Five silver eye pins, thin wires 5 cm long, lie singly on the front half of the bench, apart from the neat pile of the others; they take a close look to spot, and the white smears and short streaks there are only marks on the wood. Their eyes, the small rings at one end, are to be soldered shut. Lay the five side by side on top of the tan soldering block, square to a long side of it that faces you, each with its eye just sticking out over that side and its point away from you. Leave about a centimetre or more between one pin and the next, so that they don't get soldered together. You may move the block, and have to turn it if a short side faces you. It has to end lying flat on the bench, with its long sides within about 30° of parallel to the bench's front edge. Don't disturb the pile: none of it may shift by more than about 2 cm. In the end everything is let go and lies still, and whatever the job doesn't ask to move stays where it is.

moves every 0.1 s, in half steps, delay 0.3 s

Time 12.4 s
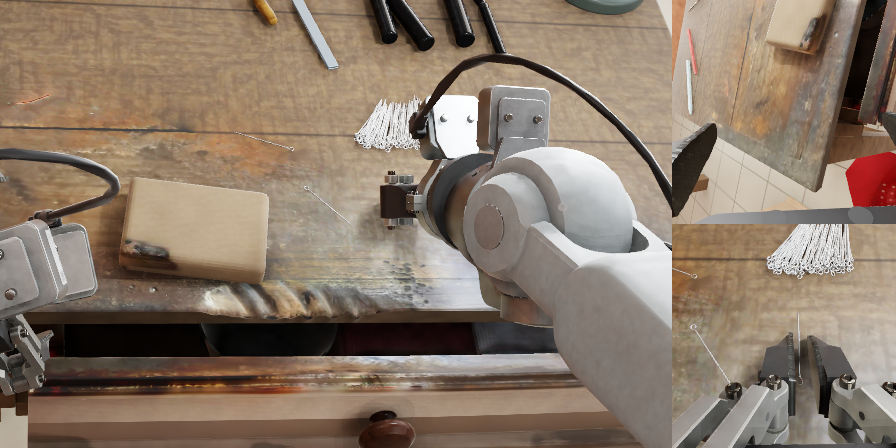C547 R545704446488573567599500517013e597628316 L478683402517567572537564433100e389590319

R500500500500500500500
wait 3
R501510496498500501495
R502516491498500499495
R500514492498500499495
R500514492498500499495
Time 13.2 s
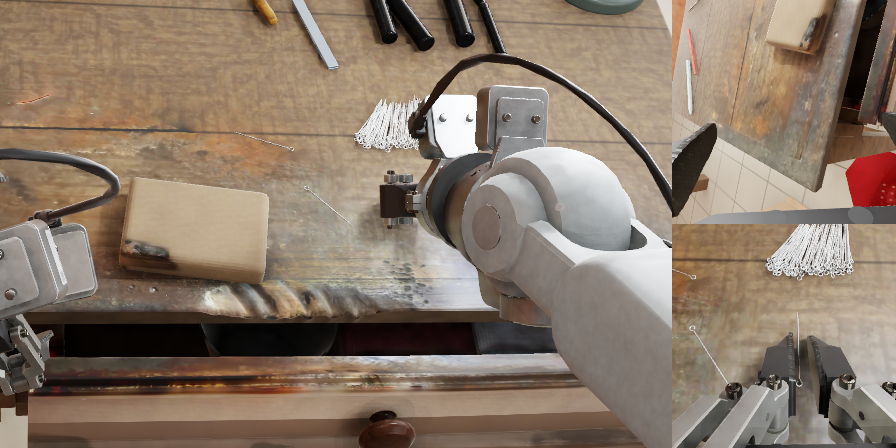C547 R545704447488573568599500517009e597627316 L478683402517567572537564433100e389590319

R498514492e495486504
R498512492e495482504
R498500494
R498486492
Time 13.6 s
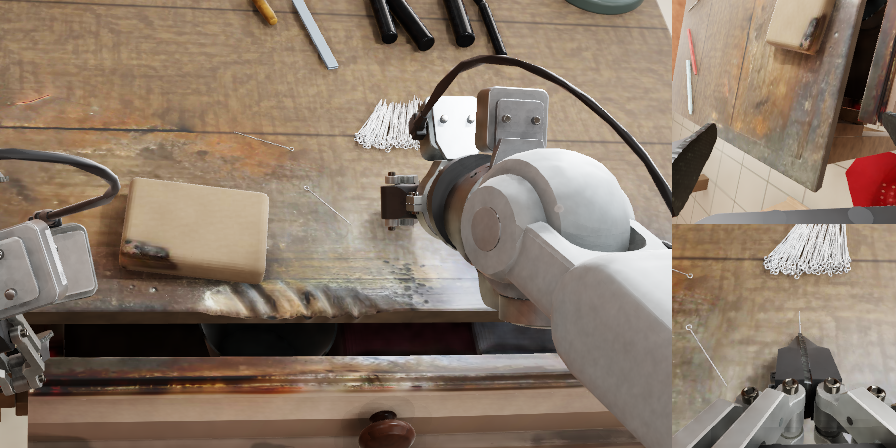C547 R546705447489573568599500516001e597626316 L478683402517567572537564433100e389590319

R486464494
R476446494
R479460499
R487484499e496482501
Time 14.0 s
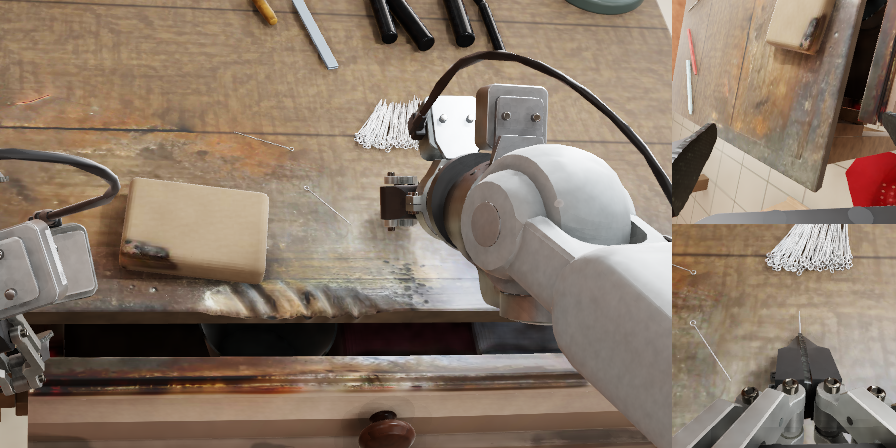C547 R545703445489574566599499517001e596623316 L478683402517567572537564433100e389590319

Re498488501
hold
hold
R496500499
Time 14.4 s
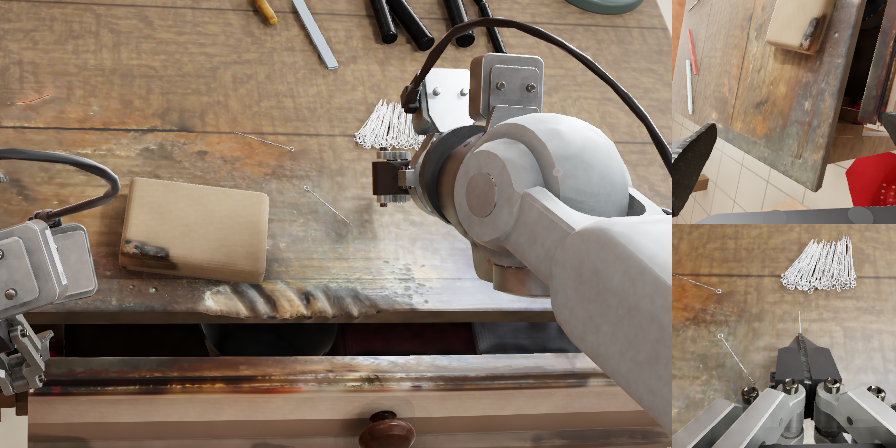C547 R543698445489574567599499517001e596620316 L478683402517567572537564433100e389590319

hold
hold
hold
hold
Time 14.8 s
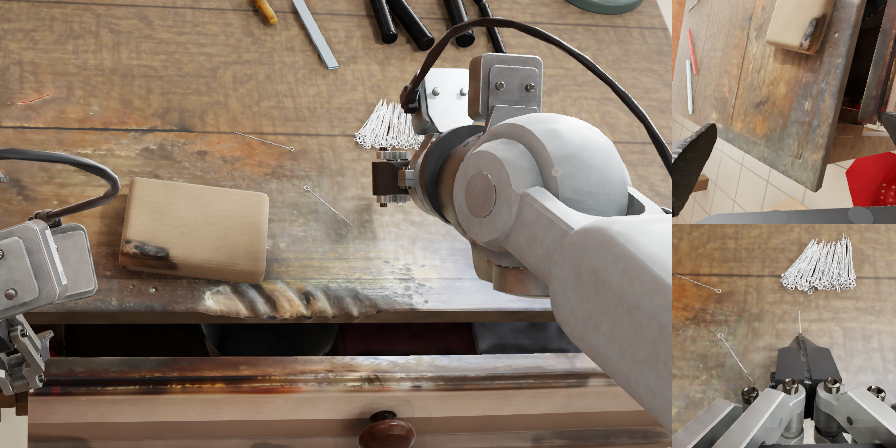C547 R543698445489574567599499517001e596619316 L478683402517567572537564433100e389590319

R486488487500502500500
R470478475500504500500
R445468457501508502500
R433468444501510502500
R418482433501510502500
R417494431500510500500
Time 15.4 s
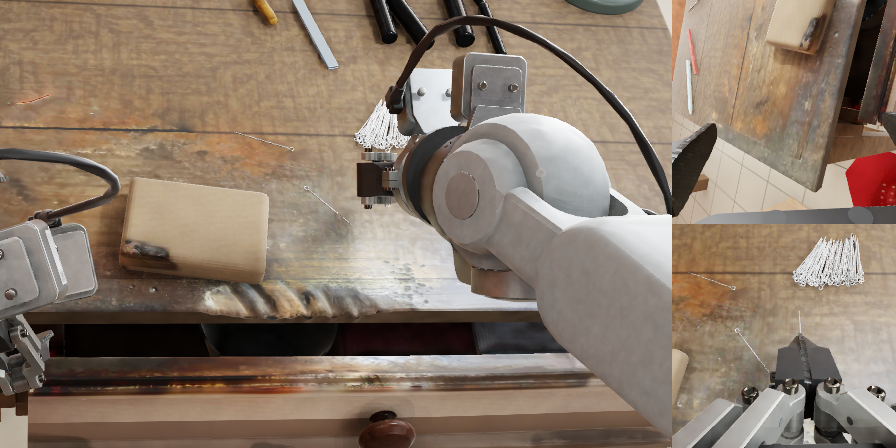C547 R538694441493574567599499512001e596618316 L478683402517567572537564433100e389590319

R422512436500508500500
R434520448500506500500
R456524462
R470518473498502501500
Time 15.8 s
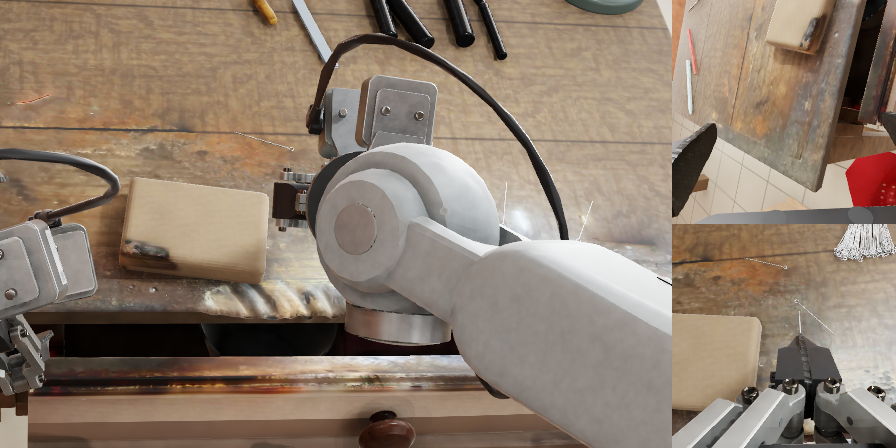C547 R523692428498573568600499503001e594617317 L478683402517567572537564433100e389590319

R491508488
R493504496e501514502
Re502512499
hold
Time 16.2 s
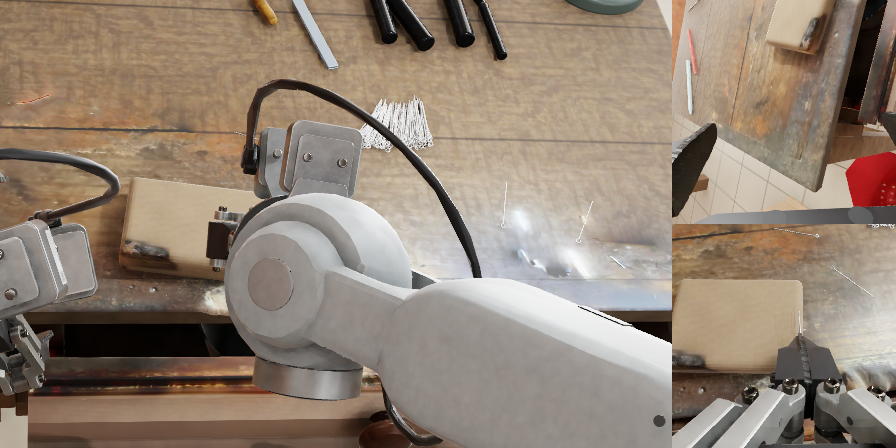C547 R517695423500573568600499501001e591618319 L478683402517567572537564433100e389590319

R506500500
R506500500
R504500501
hold
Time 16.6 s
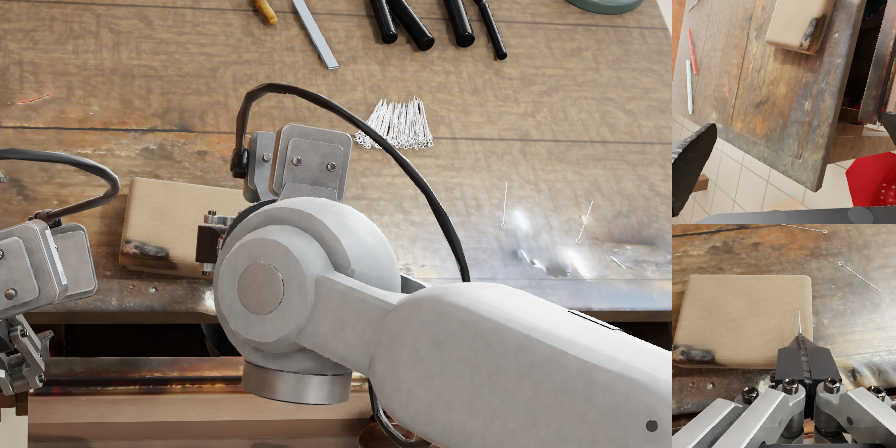C547 R516696423499573568600500501001e591619319 L478683402517567572537564433100e389590319

hold
R498510509
R494520516502498499500
R495516512
R502514506
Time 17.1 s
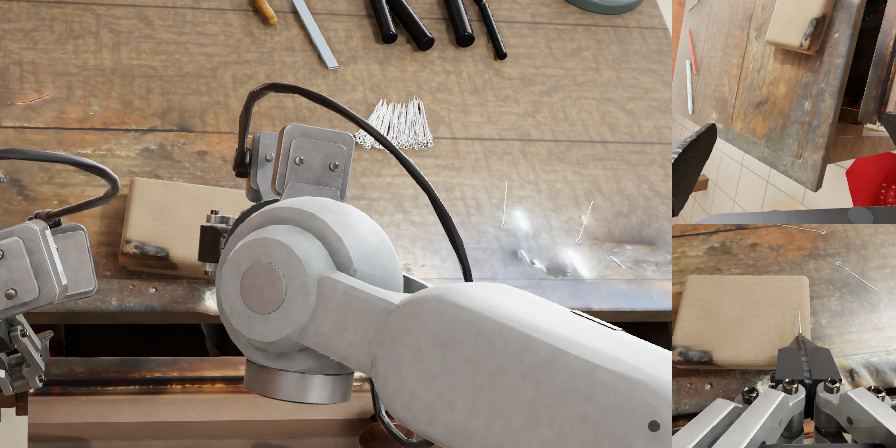C547 R516696423499573568600500501001e591620319 L478683402517567572537564433100e389590319

R502510506
R501508504500502500512
R502504501500502500512
R502500501500500500509
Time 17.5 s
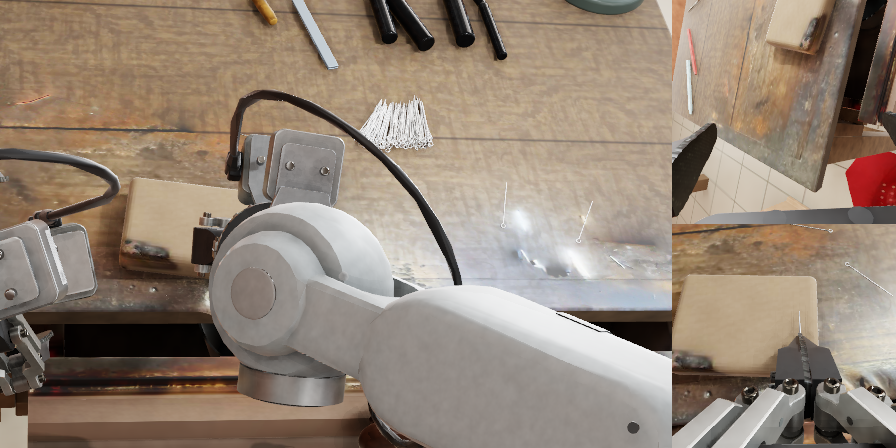C547 R515698425499573568600500503001e589621320 L478683402517567572537564433100e389590319

hold
R502494501e506510498
R504490501e506510498
R502478501498502501508
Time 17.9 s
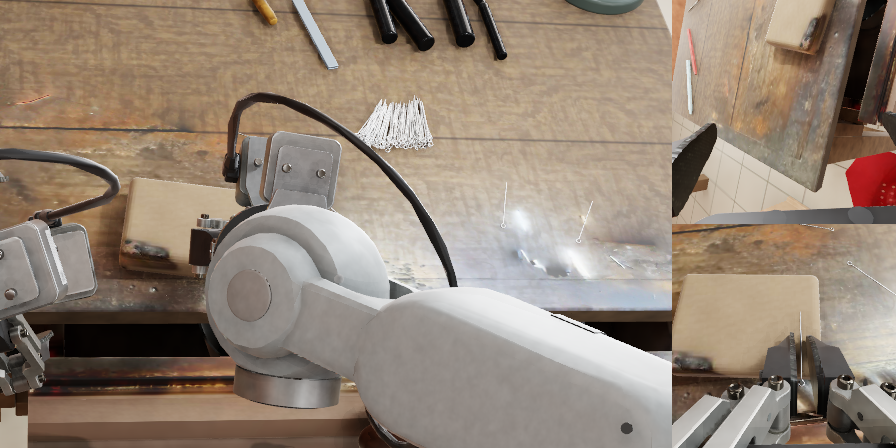C547 R515699425499573568600500502012e589622320 L478683402517567572537564433100e389590319

R502470499498500501508
R501474504502500501506
R503490503
hold
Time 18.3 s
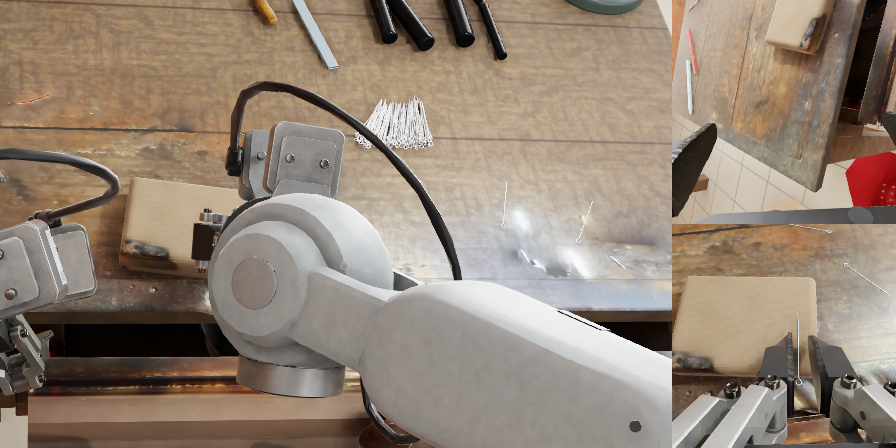C547 R515695425499574568600499502018e590622320 L478683402517567572537564433100e389590319

hold
hold
hold
hold
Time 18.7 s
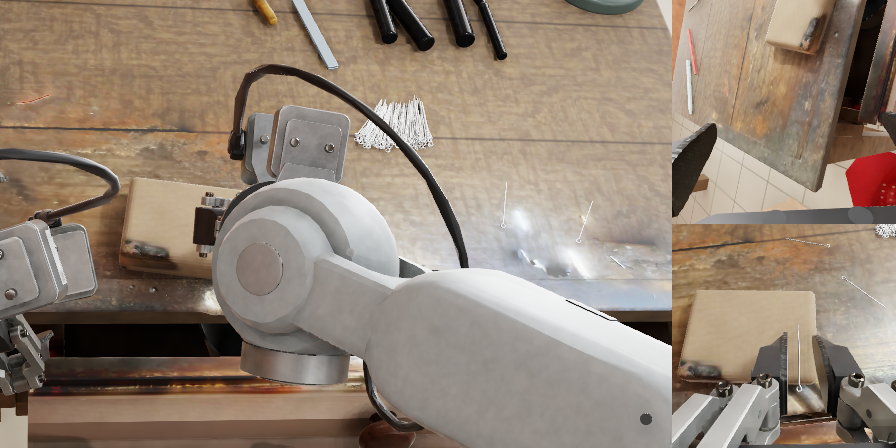C547 R515694425499573568600500502019e591621319 L478683402517567572537564433100e389590319

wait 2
R527494509499502498500
R553488519498504499500
R590484534500508500500
R613484544501512502500
R627494546500512500500e541518474
R623500547501512498500e534522478
R620518544500512500500
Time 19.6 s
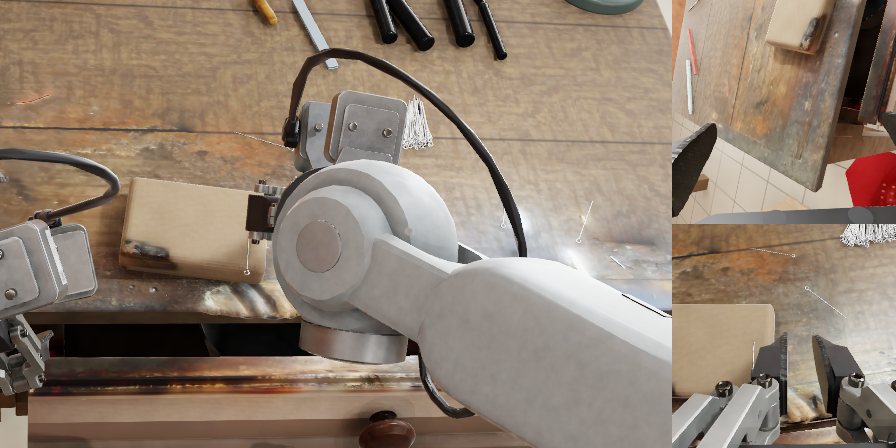C547 R530693430501574568600500498019e596621316 L478683402517567572537564433100e389590319

R617526543500512500500
R612530538500512500500
R598532531498510501500
R568528523498506501500
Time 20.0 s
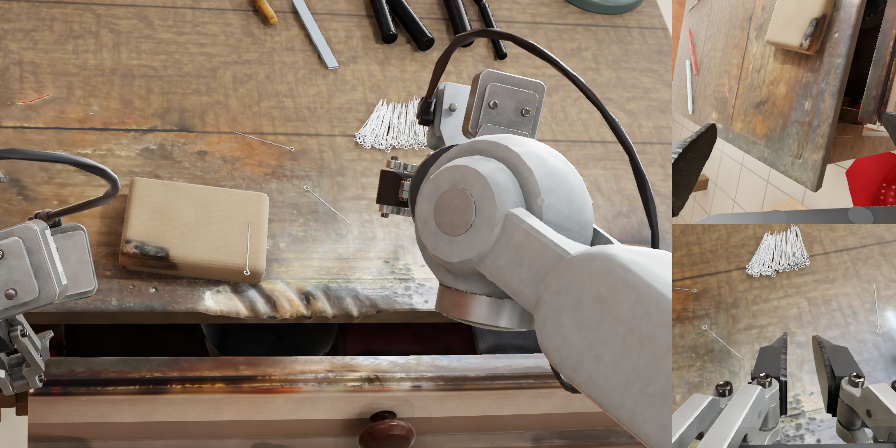C547 R557695440507573568599499490019e601624313 L478683402517567572537564433100e389590319

R550520517
R525510508
R511502503
hold
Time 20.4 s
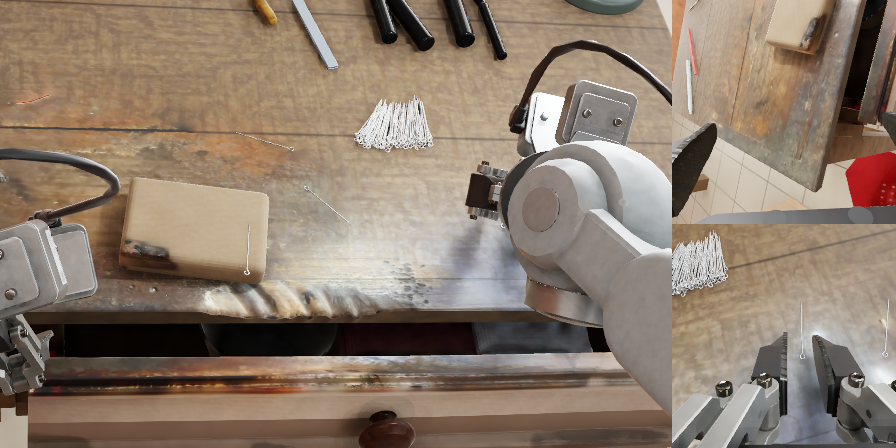C547 R569700444509573567599500487019e603626312 L478683402517567572537564433100e389590319

hold
hold
hold
hold
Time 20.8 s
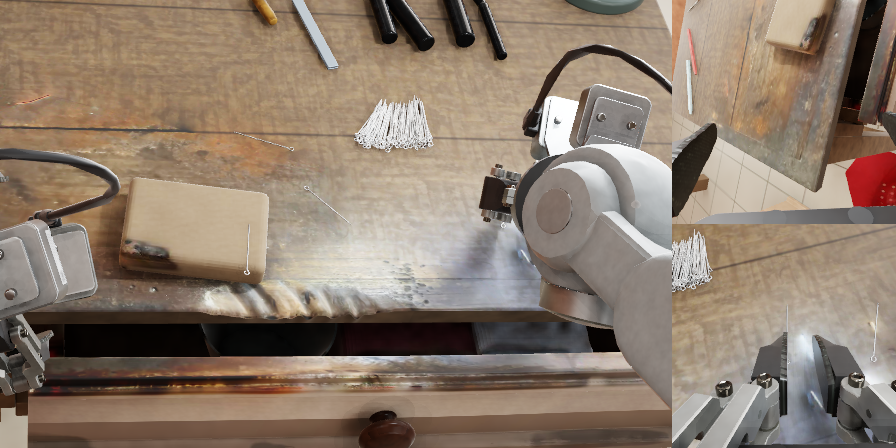C547 R570700444510574567599500486019e602627312 L478683402517567572537564433100e389590319

hold
R494508510500502500495
R491516519500500500495
R490520517500500500494
R502520514
R504518507
R502516501
R502514499500500500495
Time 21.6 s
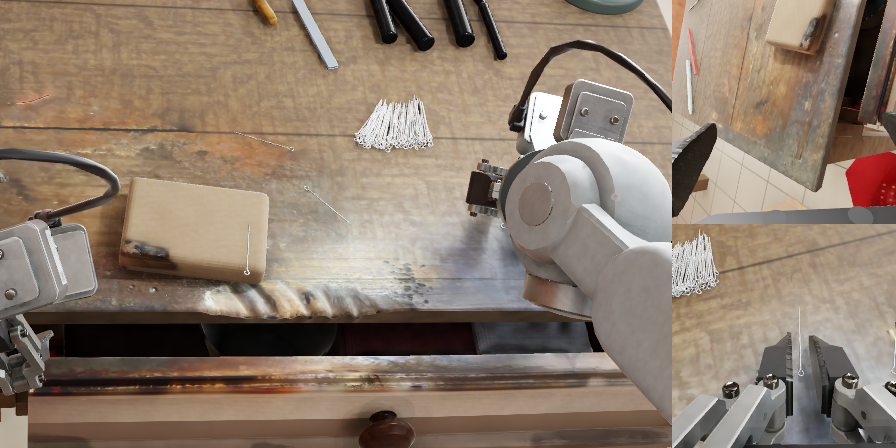C547 R568703448510573567599500486014e600628314 L478683402517567572537564433100e389590319

R500512500500500500495e497492503
R499512498500500500495e497490503
R499512496498498499495
R498510494498498501495
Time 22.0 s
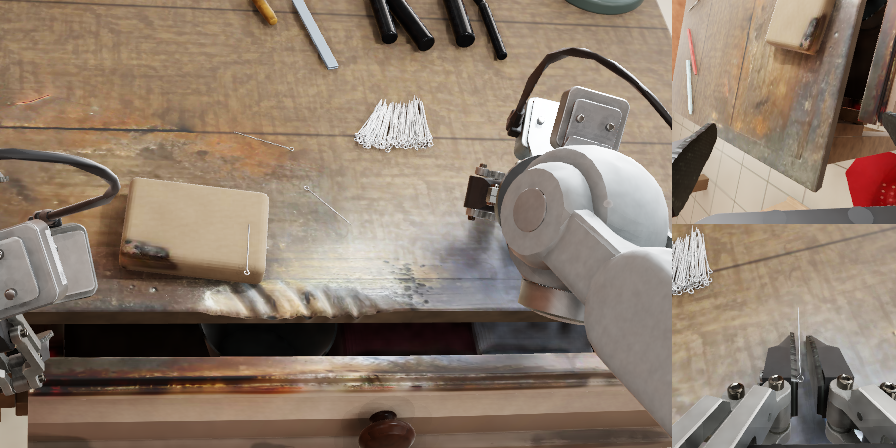C547 R568704449510573568599500486008e599628315 L478683402517567572537564433100e389590319

R496510495
R496496495
R498484494
R487462497499500498507
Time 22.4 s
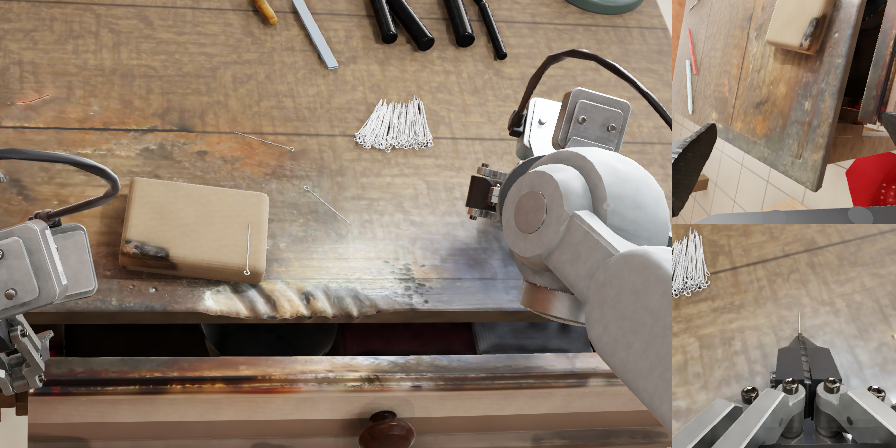C547 R568705449509573568599500486001e598627315 L478683402517567572537564433100e389590319

R478446502
R476460504
R486484502
hold
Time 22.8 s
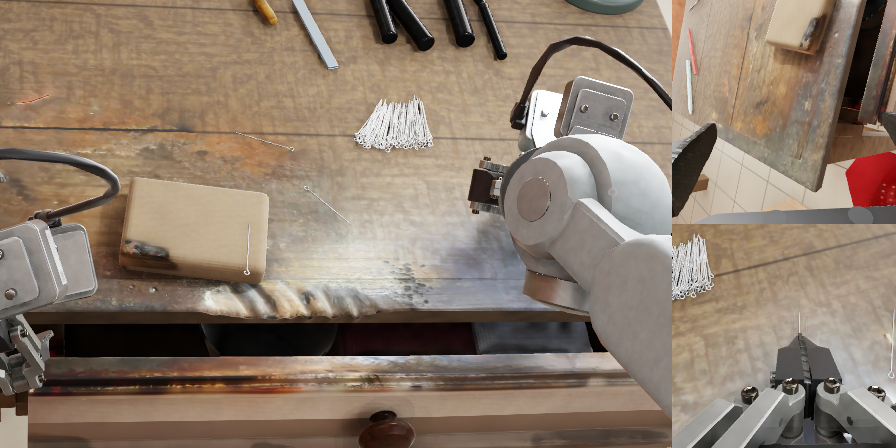C547 R567699448510573567599499486001e598625315 L478683402517567572537564433100e389590319

hold
R474496486498498501508
R447490473
R408482459501494502500
R382478449501490502500
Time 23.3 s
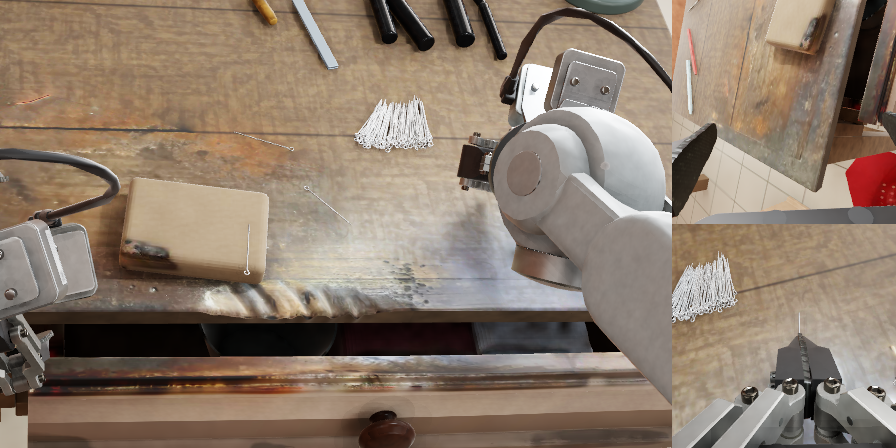C547 R563697447510574567599499486001e598623315 L478683402517567572537564433100e389590319

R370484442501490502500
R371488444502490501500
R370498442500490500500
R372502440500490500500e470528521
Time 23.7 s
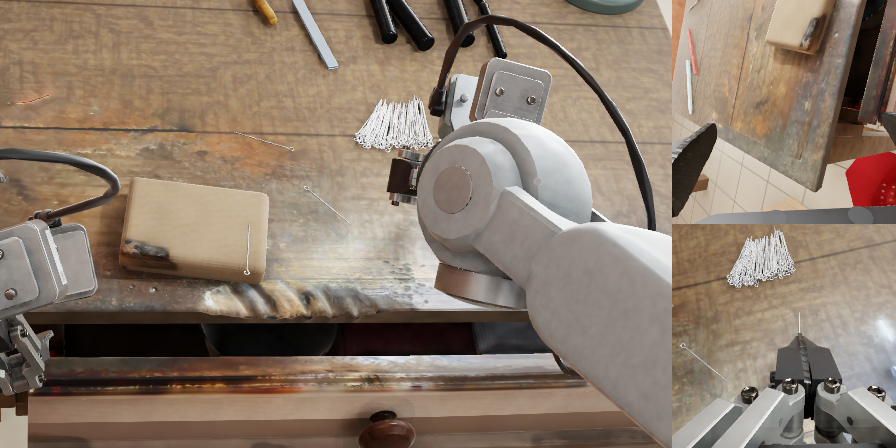C547 R545694438508573567599499490000e596622316 L478683402517567572537564433100e389590319

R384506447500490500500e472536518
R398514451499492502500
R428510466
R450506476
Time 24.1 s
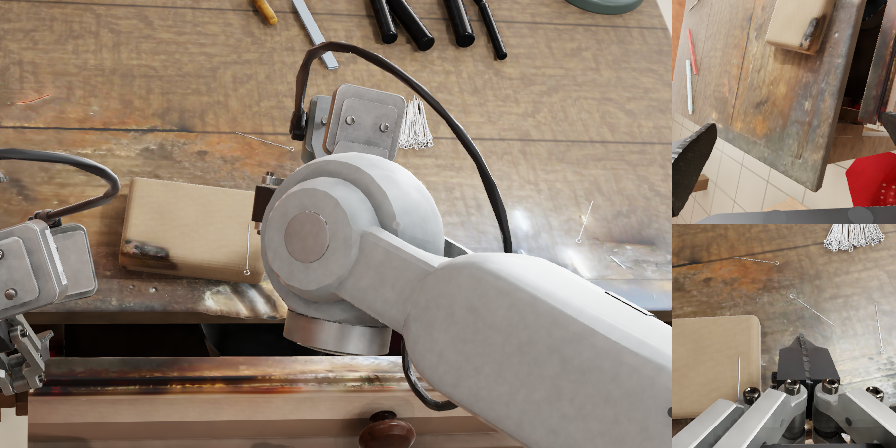C547 R521694427504573568600499496000e591624320 L478683402517567572537564433100e389590319

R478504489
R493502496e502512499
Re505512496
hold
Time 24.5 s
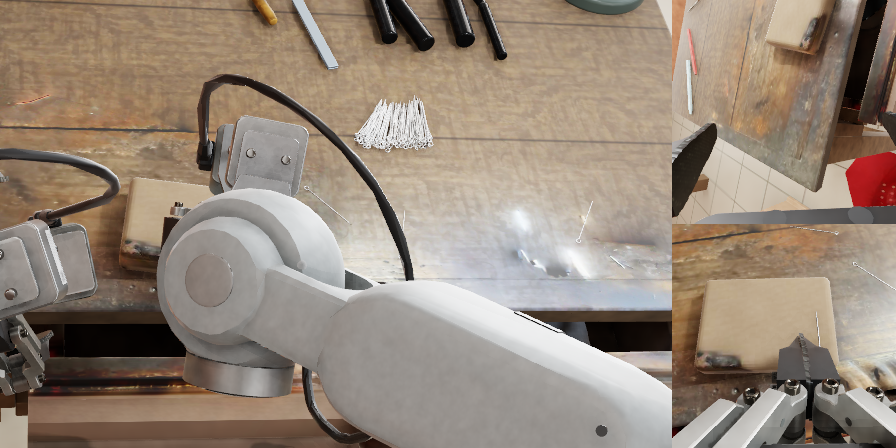C547 R510695422502573568600499498000e587627322 L478683402517567572537564433100e389590319

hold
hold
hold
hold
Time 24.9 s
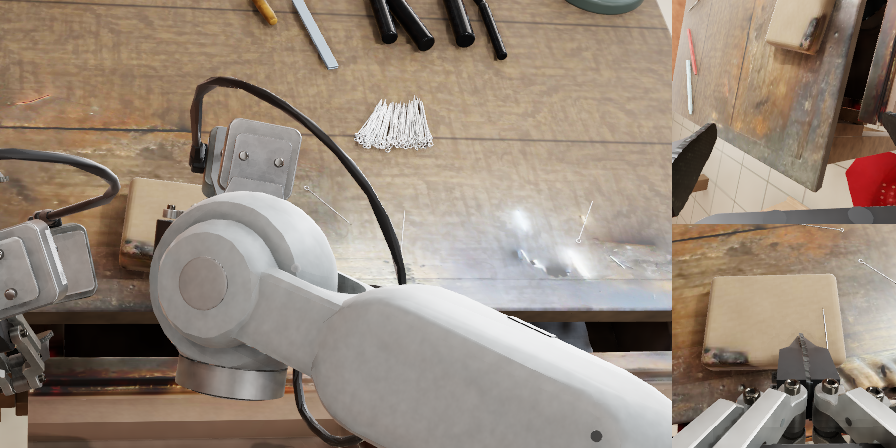C547 R510696422502573568600499497000e588628321 L478683402517567572537564433100e389590319

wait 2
R520494505500500500520
R542486511500502500520
R577482523500506500515
R593482529501506502500
R606498531502508501500e548516470
R606512531502510499500e542524472
R585532522498508501500
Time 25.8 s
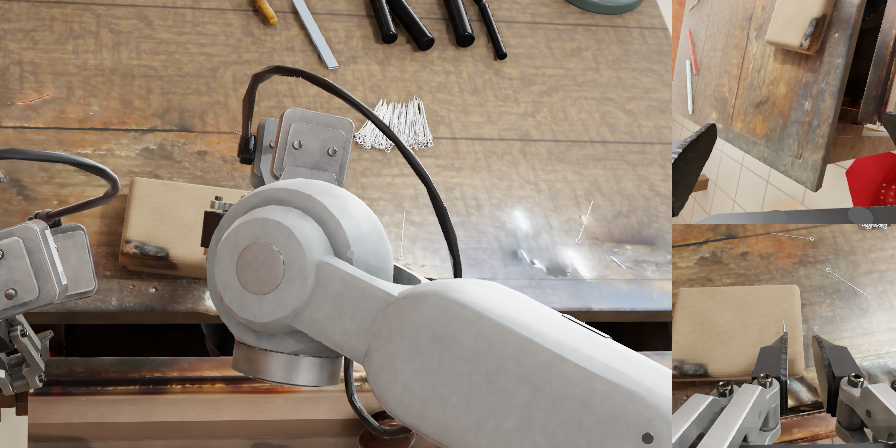C547 R523694425503574567600500496020e593628318 L478683402517567572537564433100e389590319

R574534521498506501500
R556528516
R541524512
R516512506
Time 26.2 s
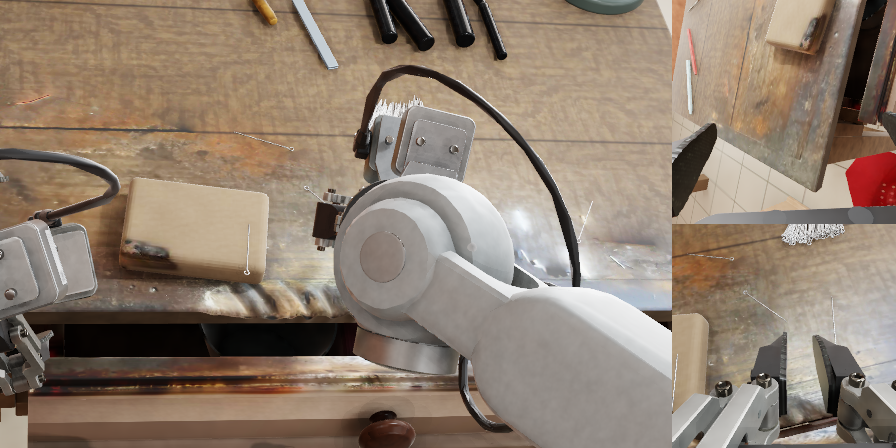C547 R542698431507573568600500491020e600631313 L478683402517567572537564433100e389590319

R509506502
hold
hold
hold
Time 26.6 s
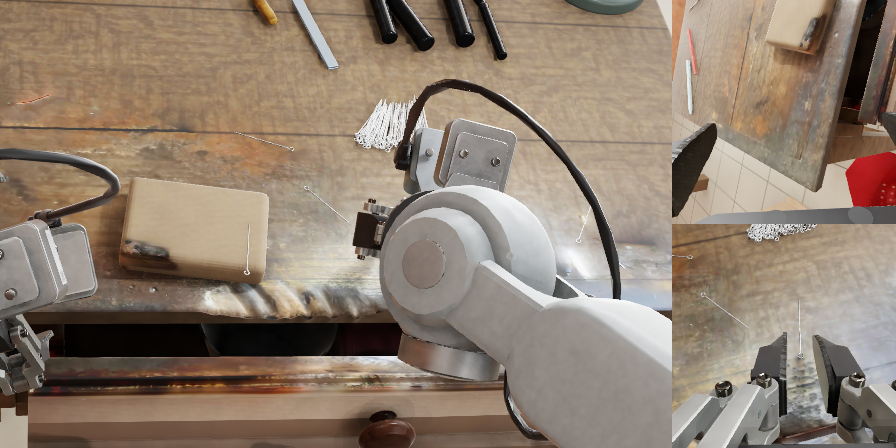C547 R546700432507574567600500490020e601632313 L478683402517567572537564433100e389590319

hold
R503510512500500500495
R504518524502500499495
R504522522500500500494
R502520516
R501514510
R499516502
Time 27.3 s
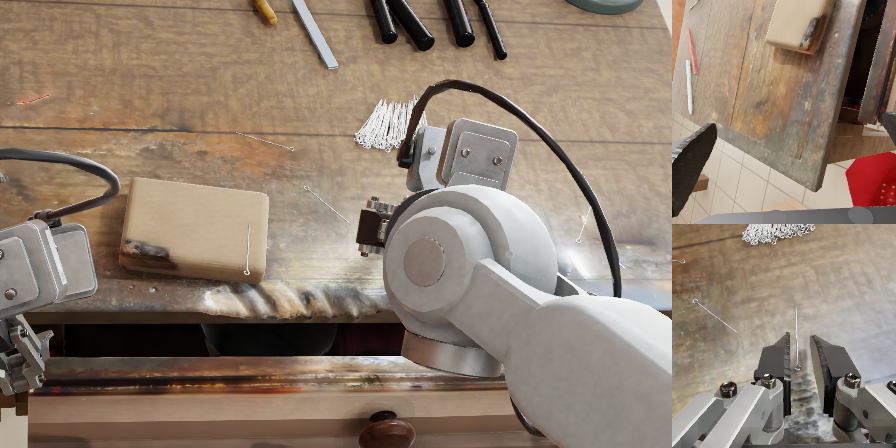C547 R546703435507573568600500490015e600632313 L478683402517567572537564433100e389590319

R498514501500498500495
R498512499500498500495
R499512496500500500495
R497512497498500501495
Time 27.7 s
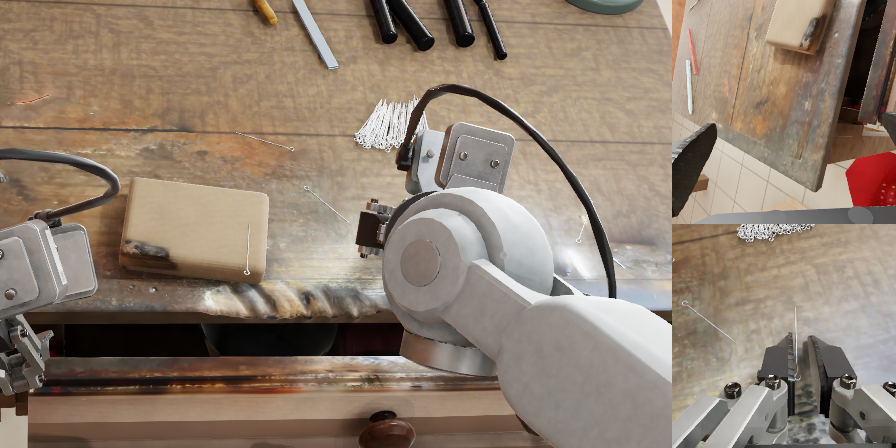C547 R547704437507573568600500491012e599634314 L478683402517567572537564433100e389590319

R496512495498500501495
R496510495
R494498493
R496484493
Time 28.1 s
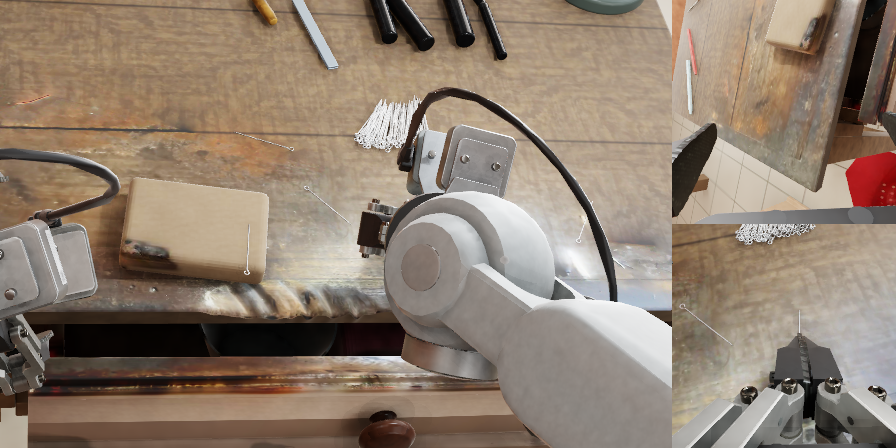C547 R547705437507572569600500490001e600634314 L478683402517567572537564433100e389590319

R482462496
R474442503500500500507
R474456505
R484482502
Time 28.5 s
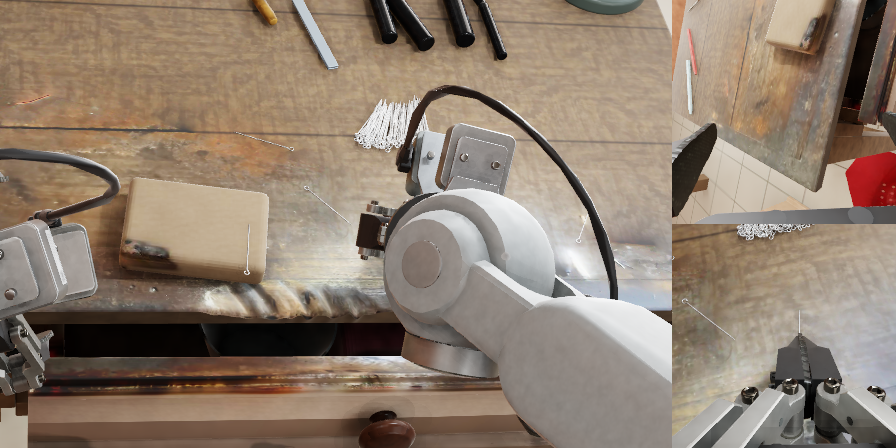C547 R547703436507574567599499490001e599633314 L478683402517567572537564433100e389590319

hold
hold
R479490491500498500500
R460478484500496500500
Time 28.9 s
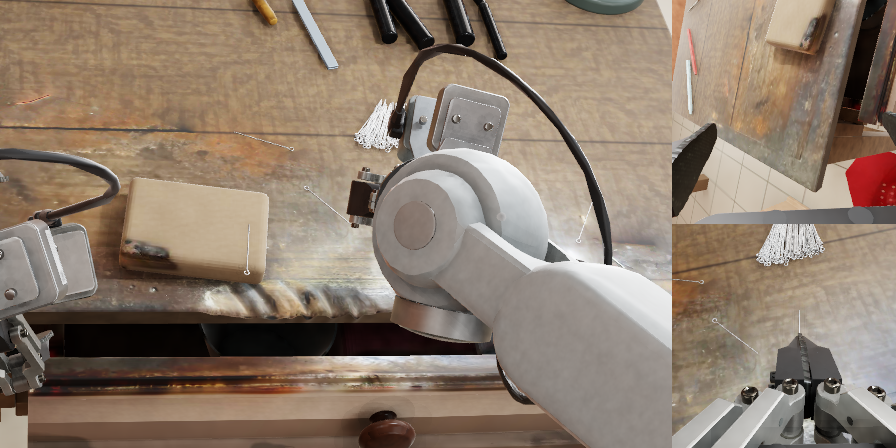C547 R544697437507573568600500490001e598630315 L478683402517567572537564433100e389590319

R426468472500492500500
R409464465502490501500
R398478461502488501500
R400492459500488500500
R409508463500490500500
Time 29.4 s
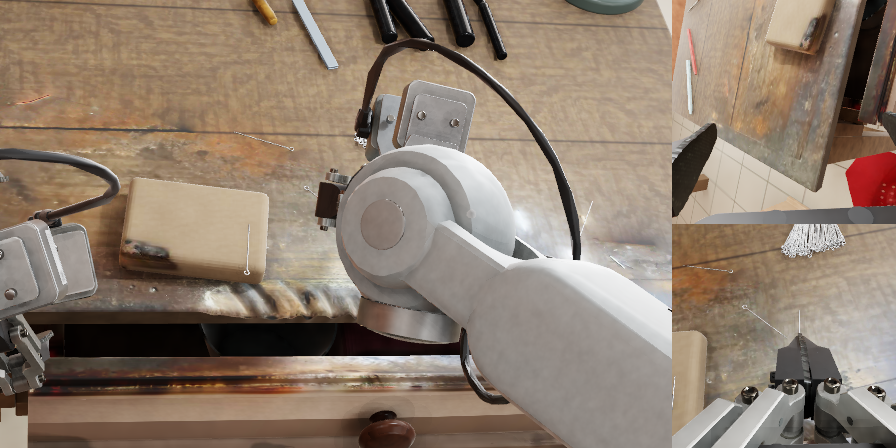C547 R533693431505573568600499494001e596629317 L478683402517567572537564433100e389590319

R419516468501492502500
R446520477
R465516485500496500500e487526506
R486506494e496520501
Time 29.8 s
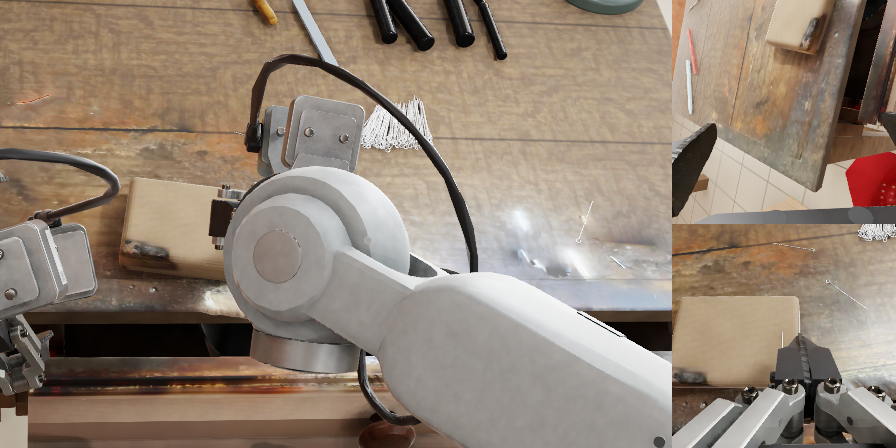C547 R515694424500573568600500500001e591630319 L478683402517567572537564433100e389590319

R491502496
R496498499
hold
hold
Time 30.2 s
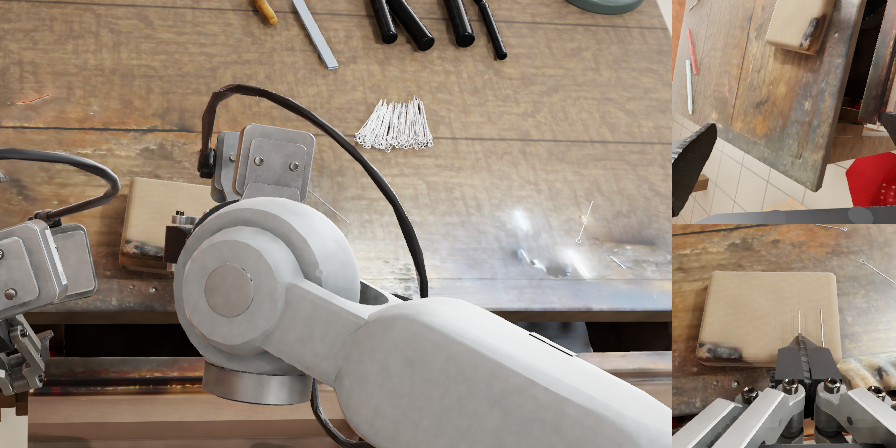C547 R511696422499573568600499502001e589633320 L478683402517567572537564433100e389590319

hold
R499508511
R497516519
R500514516
R505512509
R504508505
